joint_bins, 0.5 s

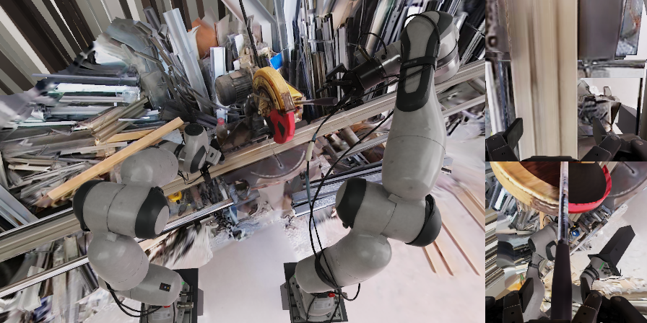R joints 9 2 -37 -81 51 58 20, 469 -295 614, -10 79 -61, -54 -56 -63, 64. L joints -17 9 -2 -135 1 142 50, 479 143 116, -2 1 -100, -94 -34 1, 89. Camera -102 -4 1266, 49 -3 -87, -6 -100 0

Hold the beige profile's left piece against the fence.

127 128 129 128 128 127 129 157 128 132 128 129 128 131 128 255
